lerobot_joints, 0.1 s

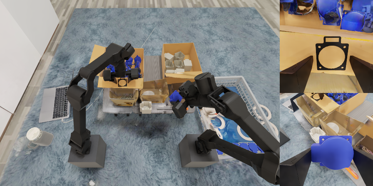R joints 36 44 53 -54 -9 -9, 169 -154 215, 47 54 -70, 75 -66 0, 59. L joints -30 114 104 -78 -2 -35, 339 119 123, 6 2 -100, 8 -100 -1, 62. Camera -197 15 822, 55 0 -84, 0 -100 0
{"right_j1.pos": 35.9, "right_j2.pos": 43.7, "right_j3.pos": 52.8, "right_j4.pos": -54.3, "right_j5.pos": -9.1, "right_j6.pos": -8.8, "right_grip.pos": 69, "left_j1.pos": -30.5, "left_j2.pos": 114.2, "left_j3.pos": 104.4, "left_j4.pos": -77.7, "left_j5.pos": -2.3, "left_j6.pos": -35.0, "left_grip.pos": 73}

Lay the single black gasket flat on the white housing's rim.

{"right_j1.pos": 35.9, "right_j2.pos": 43.7, "right_j3.pos": 52.8, "right_j4.pos": -54.3, "right_j5.pos": -9.1, "right_j6.pos": -8.8, "right_grip.pos": 56, "left_j1.pos": -30.5, "left_j2.pos": 114.2, "left_j3.pos": 104.1, "left_j4.pos": -77.4, "left_j5.pos": -2.3, "left_j6.pos": -35.0, "left_grip.pos": 66}
